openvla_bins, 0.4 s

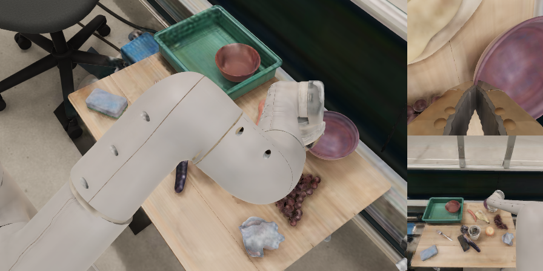R 280 30 1184, 31 40 86, 83 -55 -5, 6. Camera 1046, 1 -57 -82

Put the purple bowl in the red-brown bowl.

128 124 122 128 128 128 0
